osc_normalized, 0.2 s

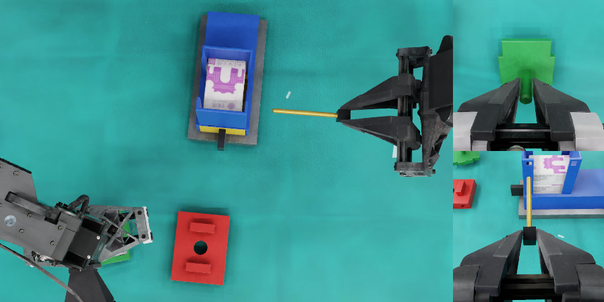R 18 -156 135, 8 88 -47, 100 -9 0, 13. L -133 174 53, 2 2 -100, -20 98 2, 11. Camera -160 -6 800, 19 1 -98, 0 -100 -1

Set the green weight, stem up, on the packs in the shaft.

[0.000, 0.000, 0.000, 0.000, 0.000, 0.000, 1.00, 0.143, -0.113, 0.204, 0.004, 0.007, -0.074, 1.00]
